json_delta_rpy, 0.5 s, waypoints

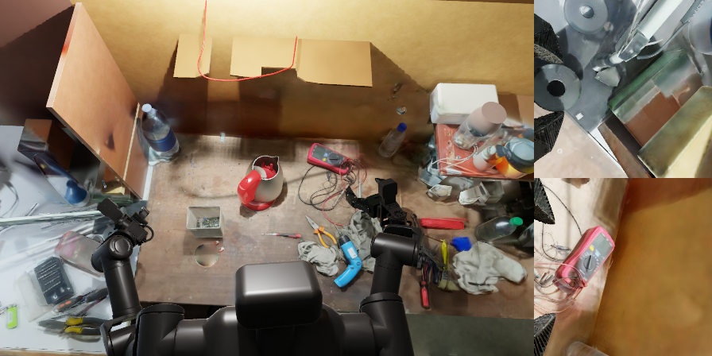R 486 -333 182, 79 22 -57, 26 -96 -1, 95. L 416 479 43, 39 25 -89, 70 -71 11, 56. Camera 39 19 1462, 34 -2 -94, -4 -100 1

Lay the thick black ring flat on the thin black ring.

{"left": {"position": {"x": -40.8, "y": 57.2, "z": 5.9}, "rotation": {"roll": 0.3, "pitch": 1.1, "yaw": 2.5}, "grip": 0.16}}
